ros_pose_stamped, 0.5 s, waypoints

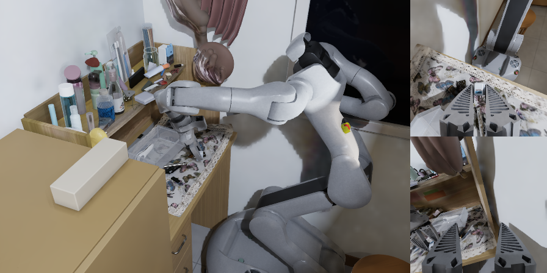R 327 -264 174, 91 0 -41, -12 -96 -27, 118. L 402 -8 65, -28 -25 -93, -40 91 -12, 35. Camera -124 1236 1090, 31 -77 -56, -93 -37 0
right_pose: {position: {x: 0.3267, y: -0.2645, z: 0.1745}, orientation: {x: -0.829, y: 0.125, z: -0.538, w: 0.081}}
right_gripper: {position: 0.1184}
left_pose: {position: {x: 0.4021, y: -0.0078, z: 0.0652}, orientation: {x: 0.191, y: -0.962, z: 0.098, w: 0.166}}
left_gripper: {position: 0.0348}

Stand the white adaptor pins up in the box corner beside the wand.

left_pose: {position: {x: 0.4582, y: -0.0204, z: 0.1168}, orientation: {x: 0.018, y: -0.987, z: 0.151, w: -0.050}}
left_gripper: {position: 0.0300}
